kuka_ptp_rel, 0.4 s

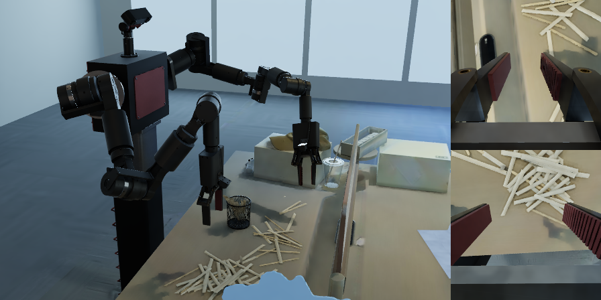R joints -69 60 127 -110 45 143 16, 446 -434 181, 0 2 -100, -1 -100 -2, 86. L joints 7 77 -27 -45 -89 60 49, 644 -2 152, 17 -50 -85, -97 7 -24, 40. Camera 943 -1675 885, -32 88 -34, 94 35 0

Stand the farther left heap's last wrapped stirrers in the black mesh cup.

L: PTP_REL {A1 3.47, A2 8.42, A3 -8.07, A4 16.00, A5 2.37, A6 8.68, A7 14.45}
L: GRIP(40.9)
